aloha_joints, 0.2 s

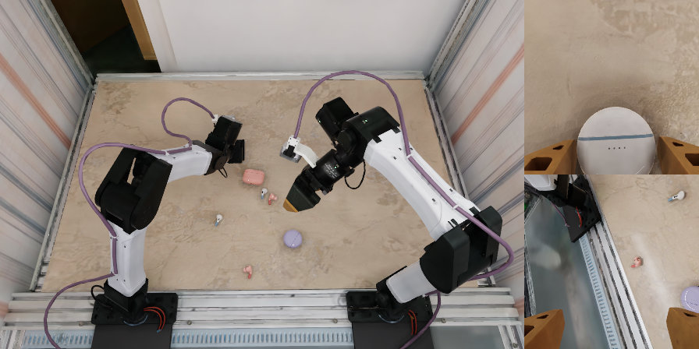R joints 29 86 83 -81 -48 -25, 177 -68 249, -29 68 -68, 72 -31 -62, 64. L joints -30 117 69 -5 -15 -24, 450 96 34, 64 -6 -76, -5 -100 4, 49. Camera -167 -7 962, 49 0 -87, -1 -100 -1
[-0.525, 2.047, 1.212, -0.087, -0.264, -0.425, 0.53, 0.501, 1.503, 1.447, -1.407, -0.831, -0.437, 0.69]

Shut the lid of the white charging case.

[-0.525, 2.068, 1.223, -0.143, -0.263, -0.437, 0.07, 0.501, 1.503, 1.447, -1.407, -0.831, -0.437, 0.69]
